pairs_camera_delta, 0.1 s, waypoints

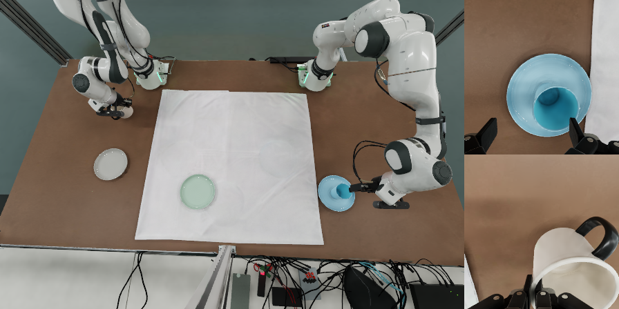R -600 -280 1129, -1 2 100, -100 -2 -1, 9. L 582 166 911, -11 32 94, -99 -5 -10, 88. Camera 1068, -2 -33 -94

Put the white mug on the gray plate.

R: position x=+5 y=-7 z=-11 rotation rx=-0.5 ry=+0.7 rz=-0.5 grip=-8 | L: position x=+0 y=-1 z=+0 rotation rx=-0.1 ry=-0.3 rz=-0.3 grip=+1
